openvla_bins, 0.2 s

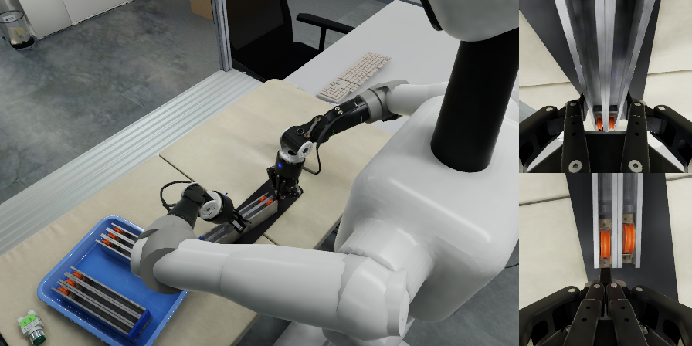R 59 76 1058, -16 74 65, -63 -58 51, 1. L -49 127 1003, 41 30 86, -64 -58 51, 43. Camera 881, 0 -66 -75

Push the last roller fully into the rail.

124 130 125 128 128 128 5 128 128 128 128 128 128 1
